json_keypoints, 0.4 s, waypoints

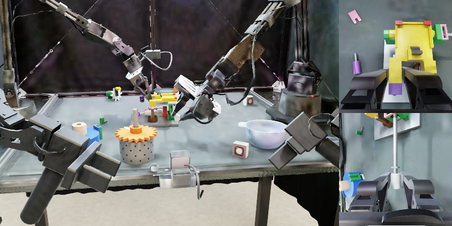R -120 -32 79, 36 58 -73, -3 -77 -63, 16. L 86 43 78, -2 -53 -85, -100 3 1, 16. Camera -1022 106 369, 95 -11 -30, -12 -99 0
{"right": {"points": [-164.1, -101.1, 166.6, -119.8, -17.8, 90.4, -121.0, -45.3, 67.9]}, "left": {"points": [88.4, 106.4, 180.0, 67.4, 43.2, 78.5, 103.7, 41.9, 78.3]}}

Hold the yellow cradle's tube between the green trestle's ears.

{"right": {"points": [-156.2, -102.3, 168.5, -112.1, -24.8, 87.5, -112.8, -40.2, 74.8]}, "left": {"points": [88.3, 105.8, 180.1, 75.2, 43.3, 78.0, 95.2, 42.7, 77.8]}}
